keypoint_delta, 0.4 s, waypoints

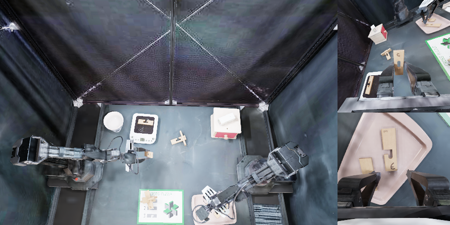R 225 1206 69, -5 100 -4, -61 0 79, 49. L -103 1106 290, 90 43 13, -3 35 -94, 28. Camera 1257, 0 90 43, 100 -1 0

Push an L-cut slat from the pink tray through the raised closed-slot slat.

R497506492519500506511501510 L507520468516454498515477446
